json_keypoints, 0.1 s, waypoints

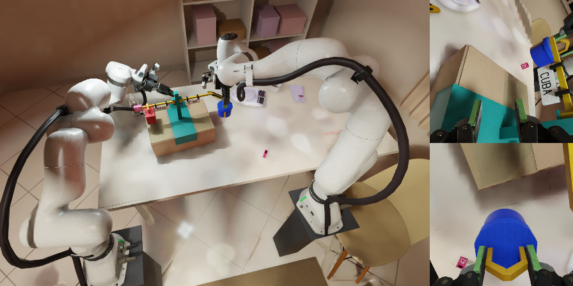R 505 -157 263, -2 2 -100, 98 -18 -3, 45. L 668 83 223, -30 -86 -42, -65 -13 75, 38. Camera -306 84 1084, 57 -13 -81, -23 -97 0
{"right": {"points": [507.4, -158.9, 382.8, 473.0, -150.9, 263.7, 536.5, -162.4, 262.1]}, "left": {"points": [704.5, 185.7, 272.7, 649.4, 79.0, 244.3, 686.8, 86.7, 201.2]}}

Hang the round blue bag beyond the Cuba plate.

{"right": {"points": [568.6, -166.3, 386.6, 555.9, -167.5, 266.7, 580.8, -166.9, 266.6]}, "left": {"points": [705.5, 185.4, 273.1, 650.1, 78.7, 245.0, 687.6, 86.2, 201.9]}}
